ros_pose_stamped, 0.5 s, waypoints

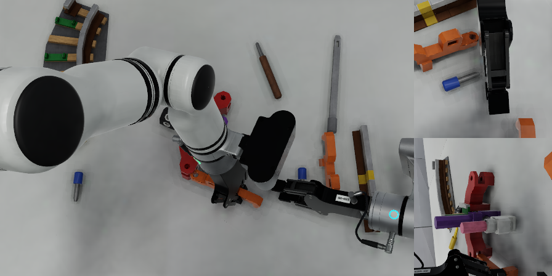R 299 -111 49, 31 84 -44, -16 -41 -90, 35. L 299 -38 39, -13 -26 -96, -90 43 1, 14. Camera 110 14 790, 35 0 -93, 0 -100 0
right_pose: {position: {x: 0.2987, y: -0.1114, z: 0.0489}, orientation: {x: -0.834, y: 0.151, z: -0.091, w: 0.522}}
right_gripper: {position: 0.0354}
left_pose: {position: {x: 0.2994, y: -0.0379, z: 0.0386}, orientation: {x: 0.529, y: -0.836, z: 0.075, w: 0.124}}
left_gripper: {position: 0.0140}

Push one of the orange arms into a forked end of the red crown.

right_pose: {position: {x: 0.2988, y: -0.1114, z: 0.0489}, orientation: {x: -0.834, y: 0.151, z: -0.090, w: 0.523}}
right_gripper: {position: 0.0358}
left_pose: {position: {x: 0.3020, y: -0.0344, z: 0.0397}, orientation: {x: 0.522, y: -0.841, z: 0.074, w: 0.123}}
left_gripper: {position: 0.0000}
